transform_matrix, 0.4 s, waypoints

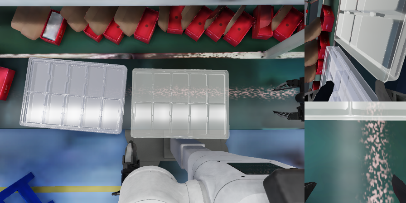R 216 -275 128, 1 47 -88, 100 -2 0, 82. L 51 271 82, 92 2 -38, -37 -19 -91, 48. Camera 156 194 870, 8 0 -100, -1 -100 0
right matrix: 0.020 1.000 0.015 0.216 0.881 -0.025 0.472 -0.275 0.473 0.004 -0.881 0.128; gripper: 0.082
left matrix: 0.088 -0.372 0.924 0.051 -0.982 -0.189 0.017 0.271 0.169 -0.909 -0.382 0.082; gripper: 0.048

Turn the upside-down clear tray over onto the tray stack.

right matrix: 0.019 1.000 0.015 0.216 0.881 -0.024 0.472 -0.275 0.472 0.004 -0.881 0.128
left matrix: -0.013 -0.140 0.990 0.043 -1.000 -0.025 -0.017 0.184 0.028 -0.990 -0.140 0.032
